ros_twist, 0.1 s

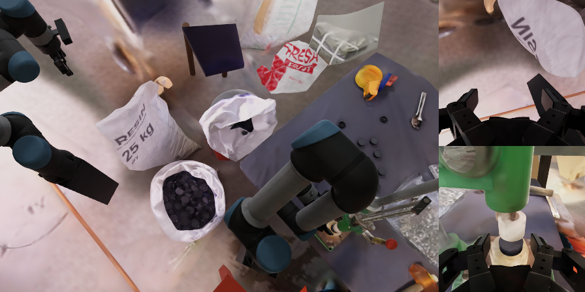R 194 -686 68, -36 -85 -37, -92 39 0, 54. L 337 480 313, 3 1 -100, -66 -75 -2, 85. Camera -63 -306 1219, 32 13 -94, 38 -93 0

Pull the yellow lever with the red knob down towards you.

right_twist: {linear: {x: 0.045, y: 0.062, z: 0.017}, angular: {x: 0.07, y: 0.01, z: 0.11}}
right_gripper: {position: 0.054}
left_twist: {linear: {x: 0.000, y: 0.000, z: 0.000}, angular: {x: 0.00, y: 0.00, z: 0.00}}
left_gripper: {position: 0.085}
